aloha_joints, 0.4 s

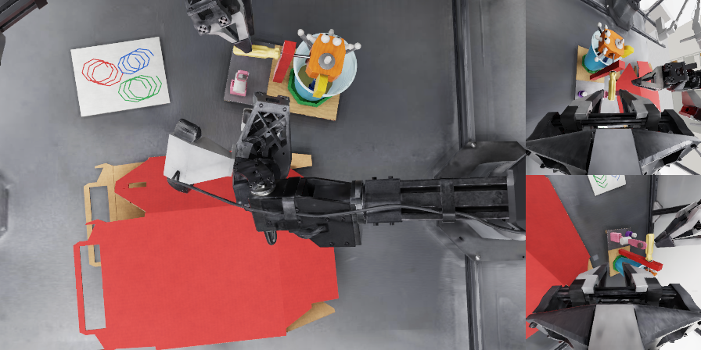R joints 0 14 6 -36 75 22, 116 -54 142, 54 -2 -84, 82 -17 54, 28. L joints 42 39 -33 -48 86 44, 237 -39 164, -57 -49 -67, -80 12 59, 33. Camera 1 -9 867, 6 -7 -100, -2 -100 7
[0.728, 0.686, -0.571, -0.846, 1.503, 0.764, 0.58, 0.008, 0.250, 0.106, -0.627, 1.304, 0.391, 0.50]

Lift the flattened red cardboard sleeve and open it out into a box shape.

[0.687, 0.518, -0.588, -0.670, 1.540, 0.642, 0.60, 0.008, 0.175, 0.165, -0.494, 1.196, 0.347, 0.51]
